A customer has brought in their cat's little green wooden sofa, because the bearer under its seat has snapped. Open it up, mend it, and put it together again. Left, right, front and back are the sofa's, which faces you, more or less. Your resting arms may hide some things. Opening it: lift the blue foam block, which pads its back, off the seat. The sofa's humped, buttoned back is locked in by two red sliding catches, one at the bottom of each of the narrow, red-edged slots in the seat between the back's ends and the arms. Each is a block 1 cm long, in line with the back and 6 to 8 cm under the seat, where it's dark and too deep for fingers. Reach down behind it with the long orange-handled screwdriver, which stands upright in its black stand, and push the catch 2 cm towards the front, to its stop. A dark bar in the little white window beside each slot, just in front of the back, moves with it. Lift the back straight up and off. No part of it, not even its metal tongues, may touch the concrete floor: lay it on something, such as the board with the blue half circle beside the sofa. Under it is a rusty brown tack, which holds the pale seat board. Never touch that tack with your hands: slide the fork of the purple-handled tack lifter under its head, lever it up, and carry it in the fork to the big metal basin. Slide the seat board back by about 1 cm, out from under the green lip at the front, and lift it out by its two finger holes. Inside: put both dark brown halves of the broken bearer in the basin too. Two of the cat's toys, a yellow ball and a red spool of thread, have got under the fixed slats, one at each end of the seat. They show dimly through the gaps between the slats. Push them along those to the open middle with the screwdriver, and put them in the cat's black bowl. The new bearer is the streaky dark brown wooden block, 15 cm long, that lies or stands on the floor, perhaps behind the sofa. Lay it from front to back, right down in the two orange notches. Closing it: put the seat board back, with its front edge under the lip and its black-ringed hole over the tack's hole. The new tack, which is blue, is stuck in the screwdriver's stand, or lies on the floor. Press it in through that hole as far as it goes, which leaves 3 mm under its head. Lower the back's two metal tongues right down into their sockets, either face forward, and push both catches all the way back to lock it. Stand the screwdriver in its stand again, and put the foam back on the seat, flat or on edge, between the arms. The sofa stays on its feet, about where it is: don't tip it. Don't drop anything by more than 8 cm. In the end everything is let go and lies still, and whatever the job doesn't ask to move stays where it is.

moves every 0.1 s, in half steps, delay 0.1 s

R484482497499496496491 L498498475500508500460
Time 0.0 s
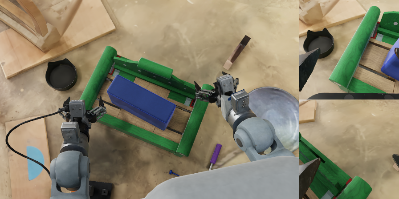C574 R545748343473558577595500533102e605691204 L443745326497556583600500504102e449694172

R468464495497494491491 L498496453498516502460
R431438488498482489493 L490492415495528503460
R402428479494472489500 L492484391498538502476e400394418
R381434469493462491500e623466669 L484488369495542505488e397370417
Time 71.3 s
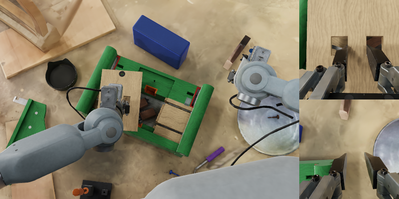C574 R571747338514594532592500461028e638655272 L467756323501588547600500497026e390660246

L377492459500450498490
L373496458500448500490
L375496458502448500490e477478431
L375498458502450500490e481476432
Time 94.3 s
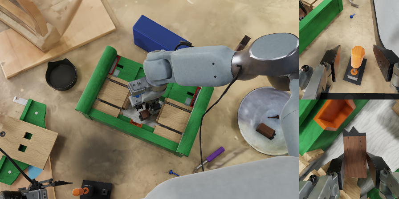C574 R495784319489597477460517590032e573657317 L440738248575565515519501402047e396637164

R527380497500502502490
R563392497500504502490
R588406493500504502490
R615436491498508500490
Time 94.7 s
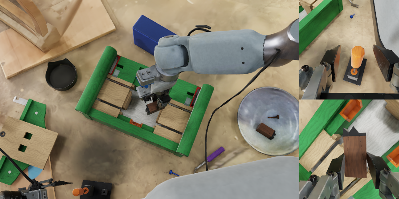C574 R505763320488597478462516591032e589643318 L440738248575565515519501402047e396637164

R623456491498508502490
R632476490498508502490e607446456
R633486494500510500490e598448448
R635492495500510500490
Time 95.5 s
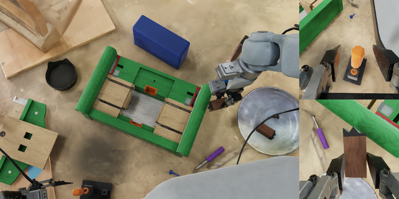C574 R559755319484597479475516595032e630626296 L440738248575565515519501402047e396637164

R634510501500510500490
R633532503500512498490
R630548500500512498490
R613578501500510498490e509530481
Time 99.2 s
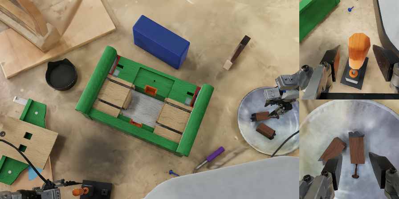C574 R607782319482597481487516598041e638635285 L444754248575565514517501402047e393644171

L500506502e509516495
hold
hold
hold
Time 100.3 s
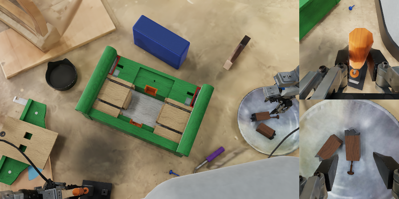C574 R607780323487598482482515597054e637634287 L444756249575565515518501402022e395647170

R462450617513474486500 L500500498500502500488
R462450625515472486500 L500500498500502500488
R461468629519466485500 L500480498
R459484631519460485500e440514557 L500462498e503478484
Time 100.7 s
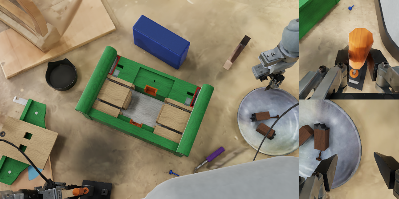C574 R600771346500599490463510593055e629633297 L444755249575565514518501402022e395646170

R453514622518454487500e429532557 L502438500e504466476
R451536617520454487500 L502422500
R453558593518456489500 L504410501
R460566578516458491500 L504404501
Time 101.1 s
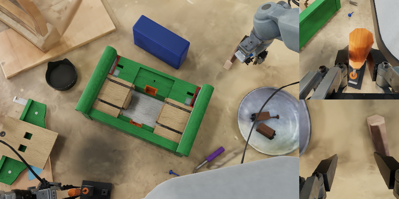C574 R590774371511599507434502575055e615638308 L443742248575565514518500402022e395640166

R479554551512470492500 L507406528502494500490
R488538534509482495500 L513412557502486500490
R497520518504492499500 L521444599502478498490
R497508504 L528476631502470498490e463508548
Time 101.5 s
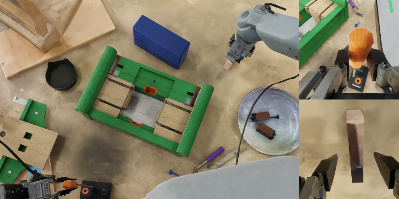C574 R585783381513598517421500561055e604644313 L445725257574565520526500403022e397636163

L528488641502468500490
L531488635502470500490
L533486638502470498490
L533488638500470498490
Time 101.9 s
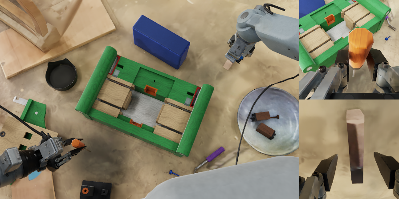C574 R585784381513598517421500561055e604645313 L449723287566564538550500413022e389637176

L532488629500472500490
L520494574500486502490e474498567
L514494573500484502490e508572524
L513494563500484498490
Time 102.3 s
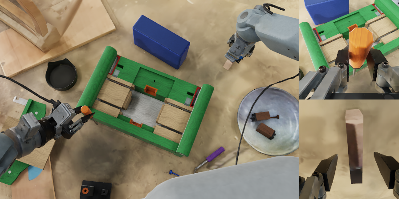C574 R585784381513598517421500561055e603645313 L454722308558565549565500424022e381637194

L523482593505482497490
L521488625502472498490
L531478649505468497490
L529478651504466499490
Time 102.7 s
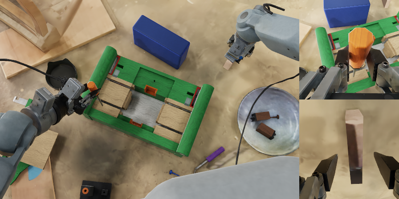C574 R585784381513598517421500561055e603645313 L457721329549565559577499436022e388661201

L519504627502472498490e546582595
L510526605502478498490e532546583
L489546561500488500490
L492548523
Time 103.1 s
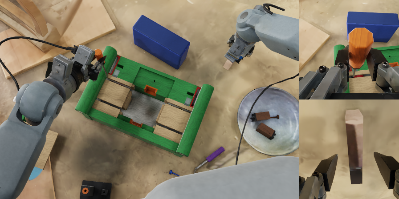C574 R585784381513598517421500561055e603645313 L460723352537564568588500452022e397678217

L486532508
L497510504e493492505
L504496503e491490505
L497496504
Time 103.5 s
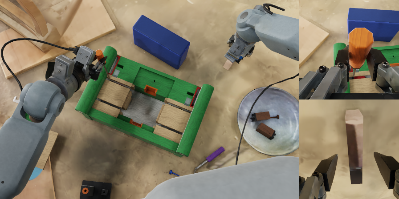C574 R585784381513598517421500561055e603645313 L459729355537564567588499452022e398679219

L500496502
L498496502
hold
hold
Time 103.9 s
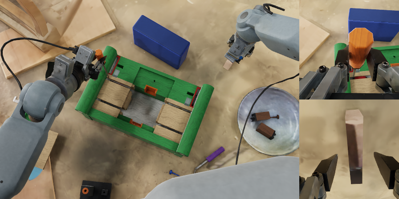C574 R585784381513598517421500561055e603645313 L459729355537564568588499452022e397678220

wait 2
L498510500500500502490
L494520499497500504490
L494526499
L498522502e486482510
L504520503e483480513
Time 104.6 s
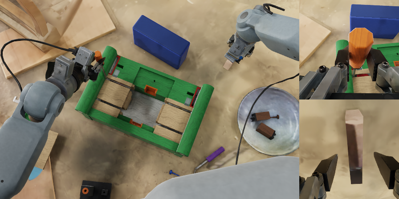C574 R585784381513598517421500561055e603645313 L458732355536564567588500453022e397678220

L497518504
L500510502
L500504502
hold
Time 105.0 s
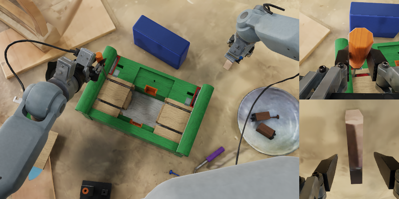C574 R585784381513598517421500561055e603645313 L458735355536565567588500452022e395676222

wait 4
L500522500
L500544500
L501564496
L499572494
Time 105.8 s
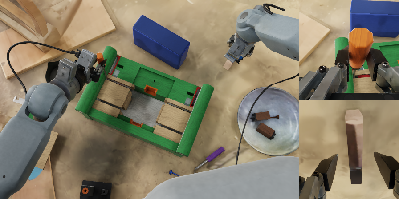C574 R585784381513598517421500561055e603645313 L458740356536564568588501452022e396677222

L499564494e505504505
L497554493e501502506
L510528492
L522510488
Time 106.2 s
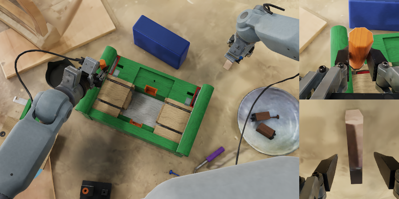C574 R585784381513598517421500561055e603645313 L458750355536565567588500452022e398679223

L538502480
L546502480
L546502478
L546502478
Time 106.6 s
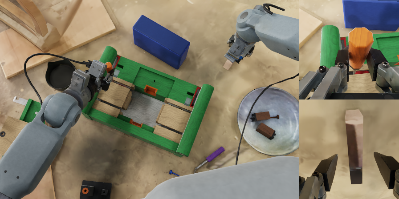C574 R585784381513598517421500561055e603645313 L465751353536565567588501453022e399681222

L546502478
L546500478e502502502
L546500478e499500504
L544498479
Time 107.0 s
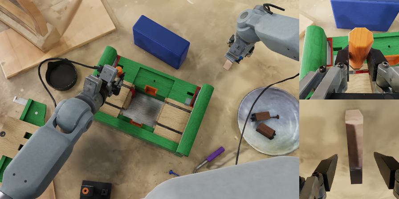C574 R585784381513598517421500561056e603645313 L473751349536565567588500453022e401683222

L544500479
L545502477
L540502479
L538500480
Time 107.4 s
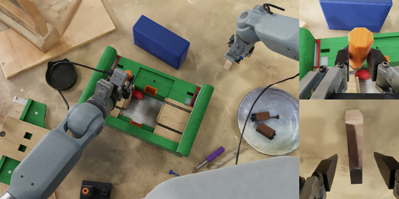C574 R585784381513598517421500561056e603645313 L481751346536565567588500453022e403684222

L536500482e501500508
L536502482e498498510
L526490488
L522480492
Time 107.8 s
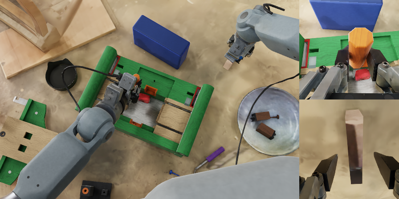C574 R585784381513598517421500561056e603645313 L487752342536565567588500453022e404685223

L509446497
L498416502
L490388508e465462516
L495380505e461458524
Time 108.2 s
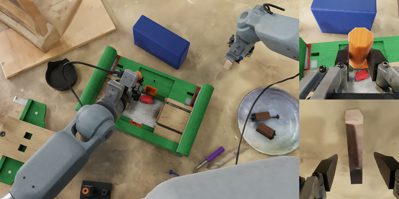C574 R585784381513598517421500561056e603645313 L489743342536566566588500453022e403684223

L545406483
L594434461
L632460442
L632474440
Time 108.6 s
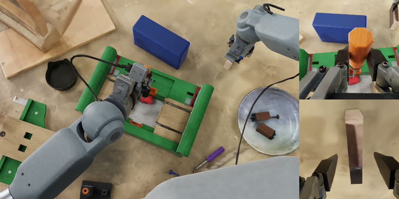C574 R585784381513598517421500561056e603645313 L495725340535565568589501454022e402683228

L634478440
L634480440
L614506449
L593532455
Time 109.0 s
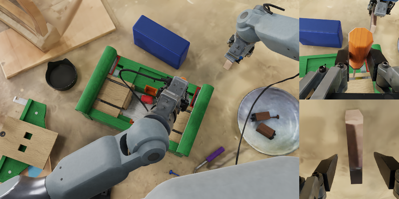C574 R585784381513598517421500561056e603645313 L525720327536564568588500453022e417692239

L549554472e521502530
L528556480e496486538
L502532500
L498514498
